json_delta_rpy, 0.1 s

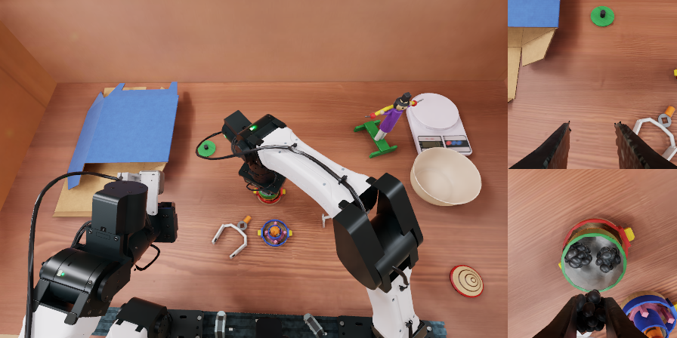R 330 15 96, 7 -4 -100, -49 -87 0, 20. L 226 223 208, 64 0 -77, 0 -100 0, 33. Camera 49 6 752, 44 5 -90, 3 -100 -4

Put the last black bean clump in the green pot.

{"right": {"position": {"x": -0.4, "y": 0.1, "z": -0.6}, "grip": 0.09}}
